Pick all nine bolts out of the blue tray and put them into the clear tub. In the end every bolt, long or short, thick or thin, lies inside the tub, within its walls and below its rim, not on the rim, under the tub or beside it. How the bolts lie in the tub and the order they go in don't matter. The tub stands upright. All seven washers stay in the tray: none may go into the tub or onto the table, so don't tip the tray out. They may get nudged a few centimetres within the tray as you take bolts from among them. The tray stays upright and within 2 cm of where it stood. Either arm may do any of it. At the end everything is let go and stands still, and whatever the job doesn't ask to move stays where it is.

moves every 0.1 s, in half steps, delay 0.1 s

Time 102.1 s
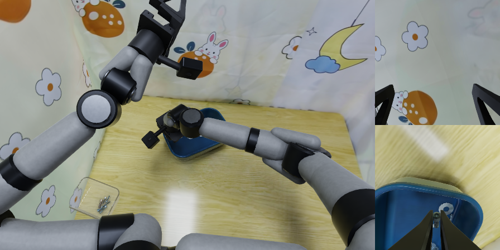C557 R485688351492599508435488575008e565622302 L494571364547492588468591525089e413606262

R439488456507484507493
R441492456507484507493
R443496454507486505493
R443496454507486505493
R439492452507486507493
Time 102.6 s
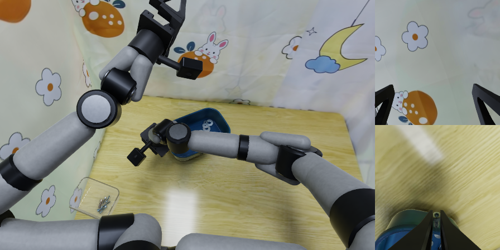C557 R472687339488599510427484567008e561623302 L494571364547492588468591525089e413606262

R439494452505486508493
R439494452505484508493
R441494452507484507493
R441496452507486507493
R441496452505486508493
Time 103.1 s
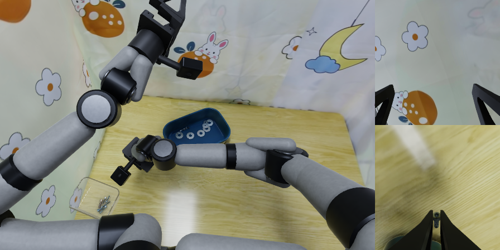C557 R459687326482598510420480557008e555625301 L494571364547492588468591525089e413606262

R439492454505486508493
R443494456507486505493
R443496452507486505493
R441494452505486508493
R441494454505486508493
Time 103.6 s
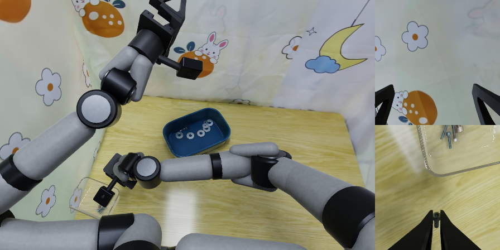C557 R447687313478597510415476547008e546626299 L494571364547492588468591525089e413606262

R441496454507486507493
R439506456507484507493
R437514458505484508493
R447526473505488508493
R458530482503490508493
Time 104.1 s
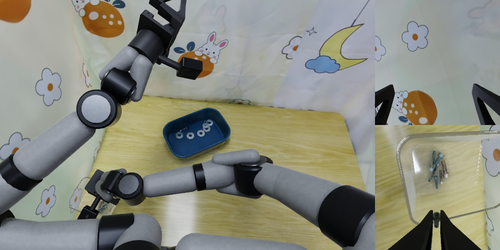C557 R434691303474596510411472537008e537628296 L494571364547492588468591525089e413606262

R467528491503492506493
R479514496502494504493
R482508498502496504493
R482510502
R484516502
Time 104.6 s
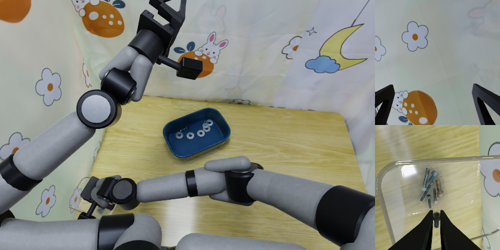C557 R430697301472595509411470533008e532631293 L494571364547492588468591525089e413606262

R488514501e495522486
R486506501e497522486
R490506499
R494508505
R492504505
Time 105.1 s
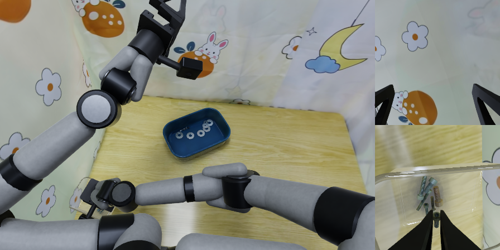C557 R428701301471595510411469533008e531635290 L494571364547492588468591525089e413606262

R490502503
R490502503
R492500503502498504514e499514492
R492496501502498504511e501514492
R496498500500500502509
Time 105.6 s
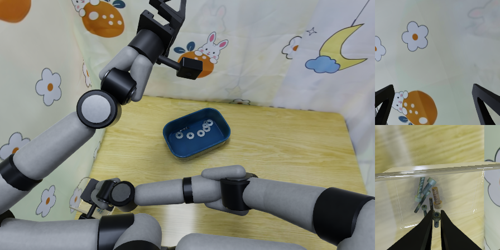C557 R427702302471595510411469533014e530636289 L494571364547492588468591525089e413606262

R498496500
R496494502
R496496502
R496496502
hold
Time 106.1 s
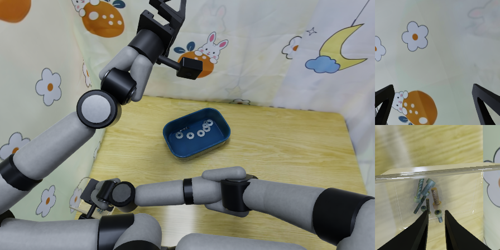C557 R427702302470595510411468533018e531636289 L494571364547492588468591525089e413606262

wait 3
R512472499
R524444500
R538440516502506498493
R549456529500512496493
R560480540499516494500
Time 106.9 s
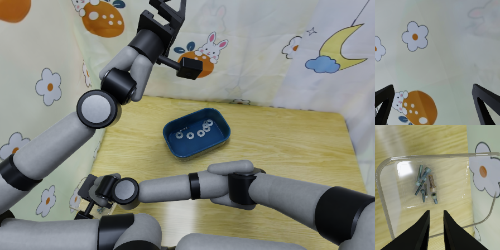C557 R430691302469594511412467533013e535634292 L494571364547492588468591525089e413606262

R565494549499516494500
R562500552500516496500
R560500554498516496500
R560502550498516496500
R560500550498516496500
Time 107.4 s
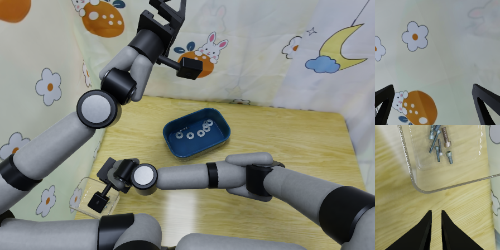C557 R443688314473595514416470544011e546633296 L494571364547492588468591525089e413606262

R560502550498516496500
R560500552498516496500
R560500550498516496500
R560498550500516496500
R560500550500516496500
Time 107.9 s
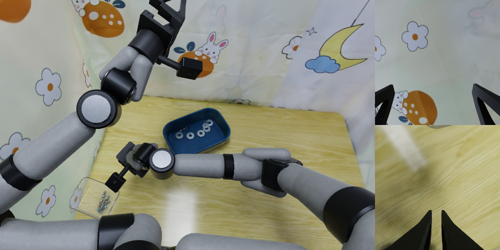C557 R456687326476596516421472555011e555632298 L494571364547492588468591525089e413606262

R558498550498516498500
R558498550498518498500
R558498550498516496500
R557498548498516496500
R558496550498516498500
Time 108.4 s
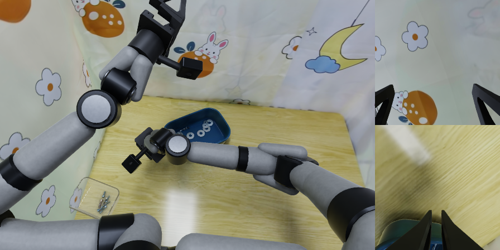C557 R469686339480596518429474565011e563630299 L494571364547492588468591525089e413606262

R557496548498514498500
R557498548498514496500
R555496549498514496500
R553496547498514498500
R560498550498516496500
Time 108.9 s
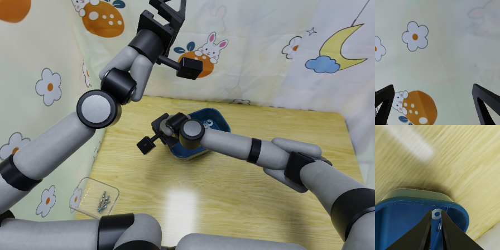C557 R482684351483597519437475574011e569628299 L494571364547492588468591525089e413606262

R560500550498516496500
R558498550498514496500
R555498549500514498500e515476507
R557502548500514496500e511478505
R554502551500514498500
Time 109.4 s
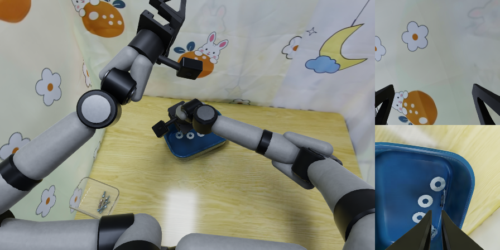C557 R495684363488598518446478581011e573625300 L494571364547492588468591525089e413606262

R534502535500510500500
R523516524500506498500
R514526521500504500500
R513526525
R508520517502504500500
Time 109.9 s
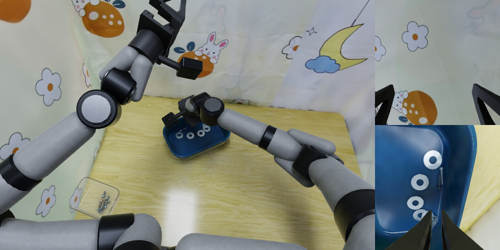C557 R503687371491598518452479585011e573624300 L494571364547492588468591525089e413606262

R501518512
R495516507
R496516504
R498514504
R499512506
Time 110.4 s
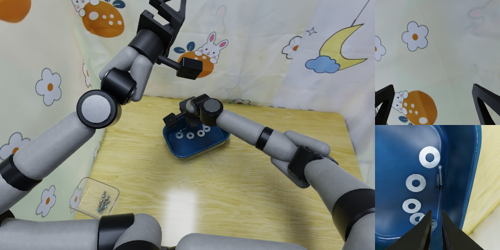C557 R503691372491598519453479586011e571626300 L494571364547492588468591525089e413606262

R498510504
R498510504
R499510506
R498508504
R498502504
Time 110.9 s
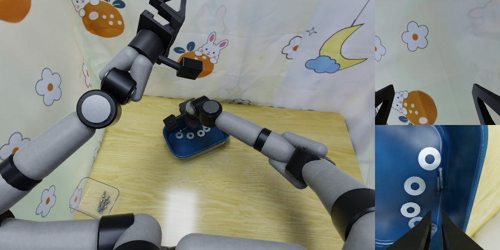C557 R503694373491598519453480586011e570627300 L494571364547492588468591525089e413606262

R500500504
R500500504
R500500504
hold
hold
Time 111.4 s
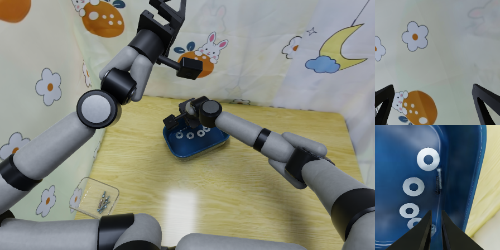C557 R503694373491598519453479586011e570627300 L494571364547492588468591525089e413606262

hold
R500516504
R499530508
R497540506
R490538505
R488530505
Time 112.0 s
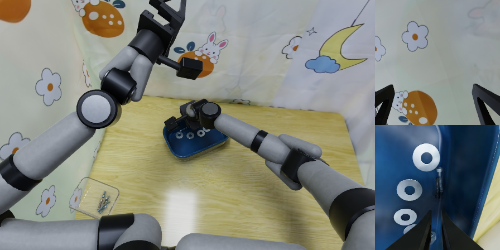C557 R503699375492598520453479586011e567629300 L494571364547492588468591525089e413606262

R490526503
R492518503
R494516501
R496510498496498500500
R496508496494498499500
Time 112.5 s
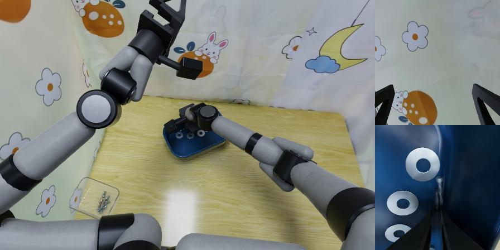C557 R502705376491598519453479586011e563630300 L494571364547492588468591525089e413606262

R499502494492500497500
R499500490492500497500
R501500490490498497500
R503500492490500497500
R503500494494500497500
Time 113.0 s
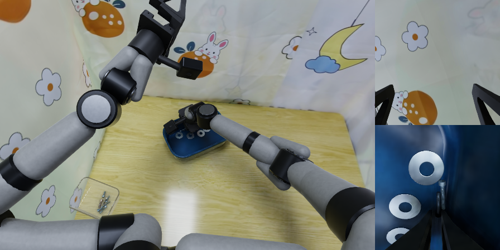C557 R502707375493599514452484586011e561630300 L494571364547492588468591525089e413606262

R499502494
R500502496498500498489
R500502496498500498489
R502500496498500500495
R502500496498500500495
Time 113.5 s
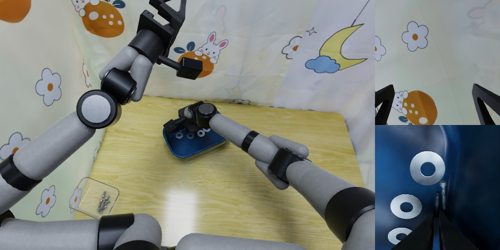C557 R502707375494599513452486587006e561629301 L494571364547492588468591525089e413606262

R502500496498500498495
R507496493
R509492489
R511460489
R509428489
R505396493
R507388491
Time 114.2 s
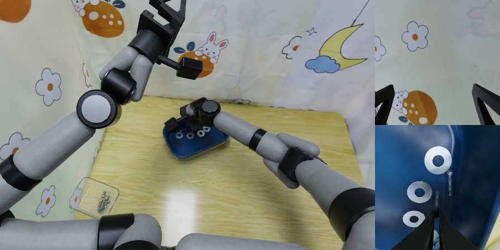C557 R504700372494599511452487587006e566628301 L494571364547492588468591525089e413606262

R507432493
R510478499
R508506495
R503508494
R499506492
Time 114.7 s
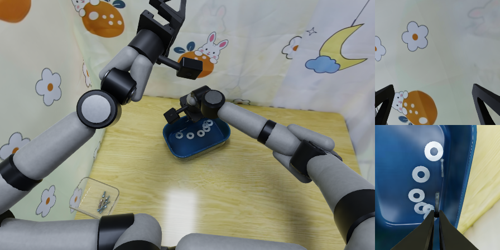C557 R505685372494599513451486586006e571622302 L494571364547492588468591525089e413606262

R499506494
R500504496
hold
hold
R480502478500494502495
R459502458500490504495
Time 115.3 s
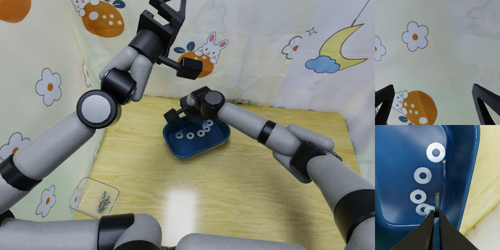C557 R505686371494599512451487586006e571622301 L494571364547492588468591525089e413606262

R444500447502486504495
R443496452504486504495
R443496454505484506495
R443496454505484506495
R445496457507486505495e488494503
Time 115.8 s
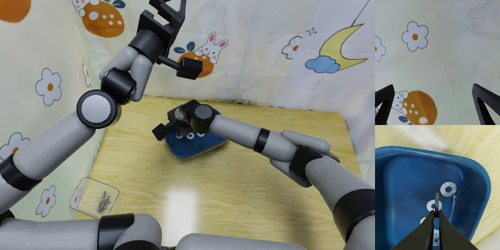C557 R493687357491599511442486580006e570624300 L494571364547492588468591525089e413606262

R441494456507486505495e484492504
R441490456507484505495
R439486458507484505495
R441492456507486505495
R441492458507486505495
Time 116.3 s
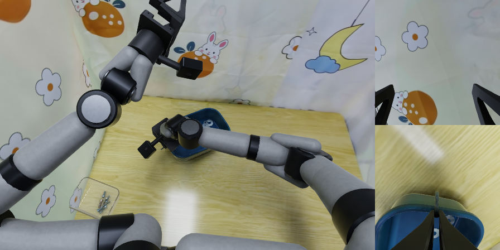C557 R481688345487599511433483573005e567625300 L494571364547492588468591525089e413606262

R439494454507484505495
R439492454507484505495
R439492454507486507495
R437492454507486507495
R439494452505486508495
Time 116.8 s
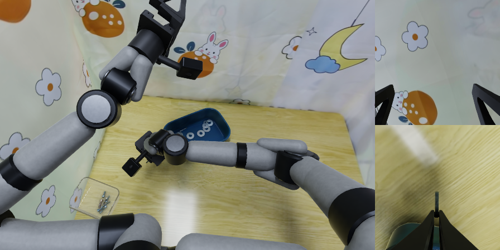C557 R468688333484598512426480564005e561626300 L494571364547492588468591525089e413606262

R439492452505484508495
R441494456507486505495
R441496456507486505495
R439494454505486508495
R439492454505486508495
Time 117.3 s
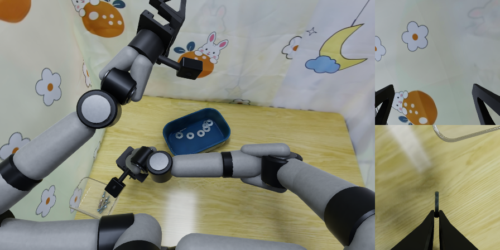C557 R455688319479597511419476553005e553628299 L494571364547492588468591525089e413606262

R439494454505486506495
R439494454505484506495
R439492454507484507496
R439494452507484507495
R437502452505484508495
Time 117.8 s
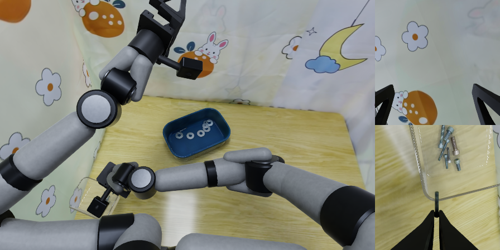C557 R442689307475596511414473543005e543630297 L494571364547492588468591525089e413606262

R435506458505484508495
R444518468505486508495
R454522479503490506495
R463522488503492506495
R475510495502494504495
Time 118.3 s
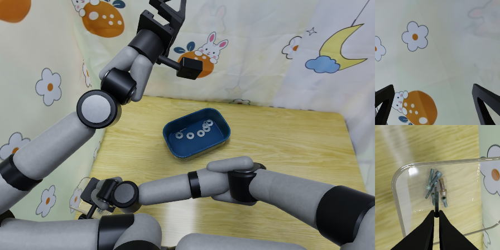C557 R431694299472596510411470534006e534632293 L494571364547492588468591525089e413606262

R479508496502496504495
R482512502
R486516501
R488510501e497522486
R486506501e499522486
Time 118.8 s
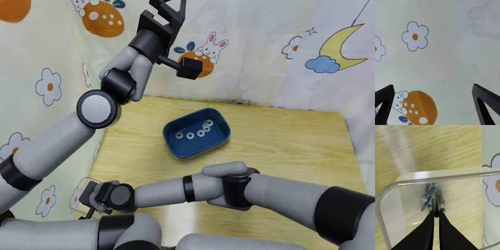C557 R428699298472595510410470533006e531633291 L494571364547492588468591525089e413606262

R490506499
R494508505
R490504505
R488502503
R490500503e499516490
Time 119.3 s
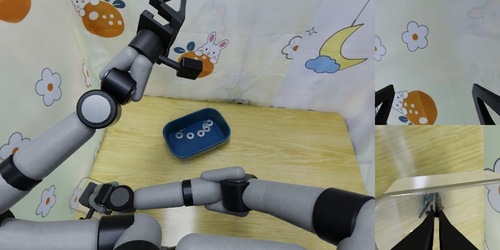C557 R427702298472595509410470533006e530636289 L494571364547492588468591525089e413606262

R490498501502498504514e501516492
R496498498500500502512
R498498502500500502510
hold
hold
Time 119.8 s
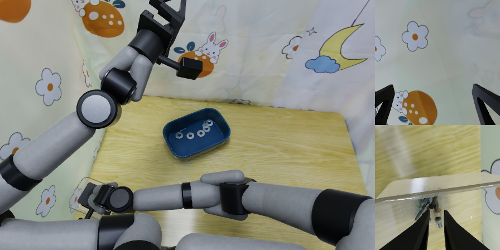C557 R426702298471595510411469532016e530638287 L494571364547492588468591525089e413606262

R496496502
R496496500
hold
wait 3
R512470501
R522442502
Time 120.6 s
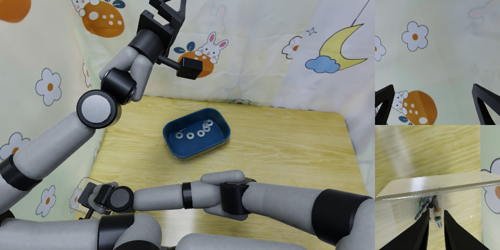C557 R426701298470595510411468532016e531638288 L494571364547492588468591525089e413606262

R540440520502506496493
R551456531499512494493
R563482544497516492500
R563494550497516492500
R562500554499516494500
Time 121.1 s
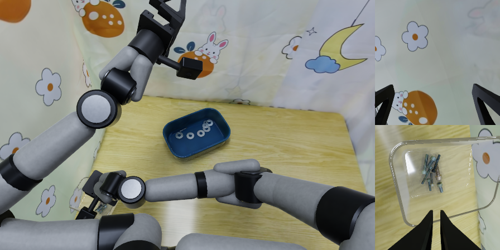C557 R435688304470595512413468538008e539635293 L494571364547492588468591525089e413606262

R560502554499516494500
R560502554497516494500
R560502554497516494500
R560500552497516494500
R560500552497516494500
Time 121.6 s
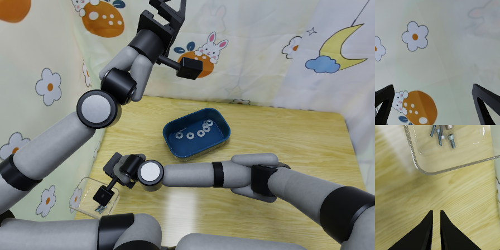C557 R446687316474595515417470547008e548634296 L494571364547492588468591525089e413606262

R558500554498516496500
R558500552498516496500
R560500552497516494500
R560498552497516494500
R558498552498516496500
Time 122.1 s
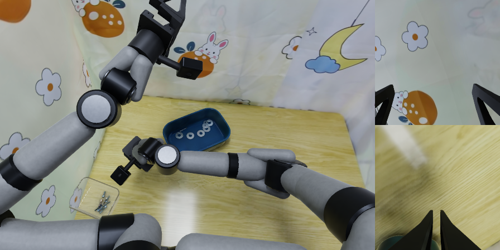C557 R461686331478596518424472559008e558633298 L494571364547492588468591525089e413606262

R558498550496514496500e529476509
R558500550495514494500e527474509
R554494557500514496500
R554496557500516496500
R558500552498516496500
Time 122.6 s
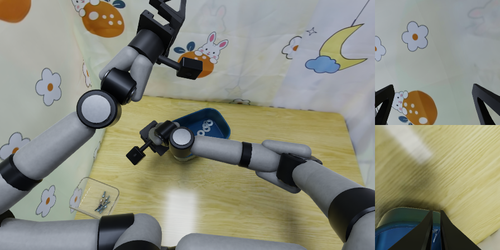C557 R473684344482597518431474568008e564629299 L494571364547492588468591525089e413606262

R558500552498514496500
R556498553498514496500
R556500553497514494500
R556498553497514494500
R556502551498514496500
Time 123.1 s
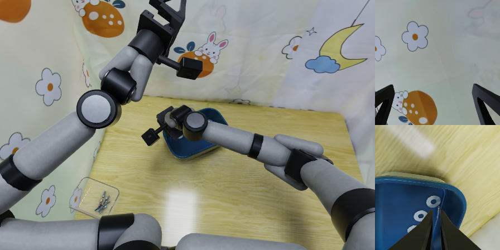C557 R486683358486597520440476576008e569627300 L494571364547492588468591525089e413606262

R553506547498514496500e507478507
R535508529498510496500e503480506
R521512526
R512522523498504500500
R512526523
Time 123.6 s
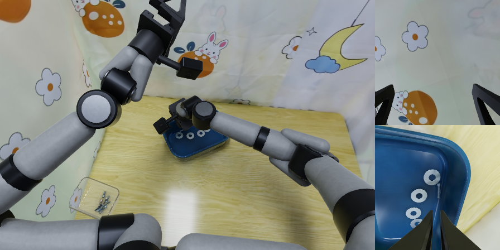C557 R495685367490598520445478581008e570624301 L494571364547492588468591525089e413606262

R510524515
R499522506
R494516505
R494516503
R496514502
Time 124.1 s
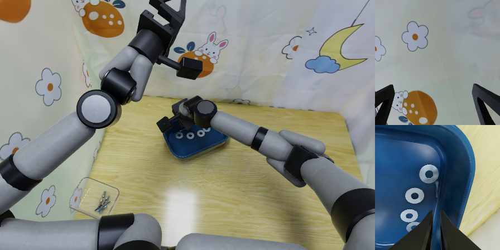C557 R497690370490598519447479582008e568625301 L494571364547492588468591525089e413606262

R498512502
R498510504
R498510504
R498510504
R498508502
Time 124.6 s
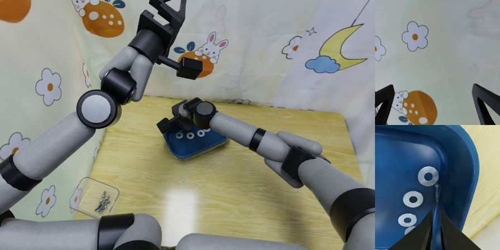C557 R497693370490598519447479582008e567626301 L494571364547492588468591525089e413606262

R498504500
hold
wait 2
R496516502
R494530505
R494540505500498498500
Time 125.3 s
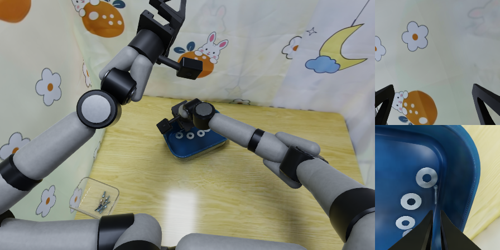C557 R496695371490598519447479582008e566627301 L494571364547492588468591525089e413606262

R495540507
R493532507
R492528505
R494522503
R496516502
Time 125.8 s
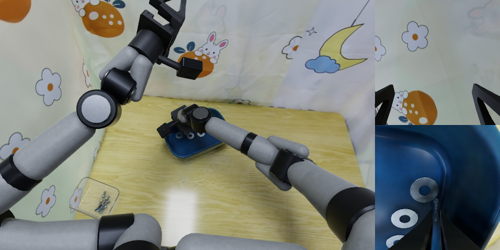C557 R496703372491598519446479581008e561630300 L494571364547492588468591525089e413606262

R498512498496500498500
R502508496492500497500
R501504492489500495500
R503502490487500493500
R503502494492500497500
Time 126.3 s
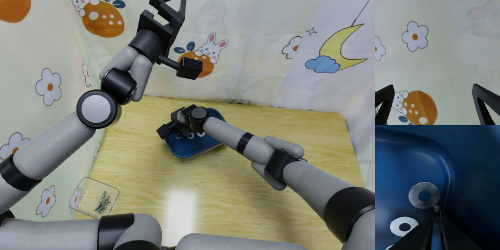C557 R495707372493599515446484582008e558630301 L494571364547492588468591525089e413606262

R502502496
R502502498498500498492
R504500500498500498492
R504502498
R506502497
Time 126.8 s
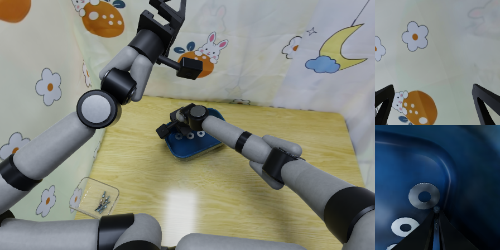C557 R495707371493599513445486582005e557629301 L494571364547492588468591525089e413606262

R504502498
R508498495
R511494493
R513462489
R507428489
